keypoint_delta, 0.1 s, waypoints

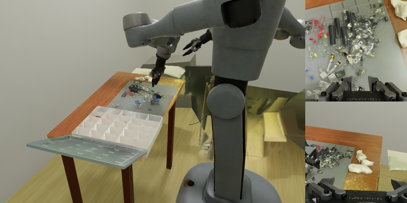R 176 458 1372, -80 59 10, 11 -1 99, 102. L 11 595 1230, -22 96 14, 53 0 85, 30. Camera 648, 0 50 87, 100 0 0

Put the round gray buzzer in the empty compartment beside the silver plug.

L502500501503501503499501495
